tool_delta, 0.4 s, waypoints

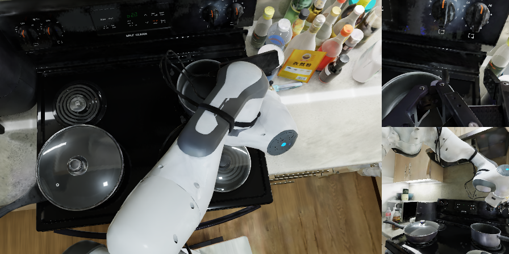R 126 812 415, -17 55 82, 97 -7 24, 49. Camera 1044, 0 96 26, 100 0 0

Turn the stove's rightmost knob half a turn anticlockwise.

R519525537492522508501
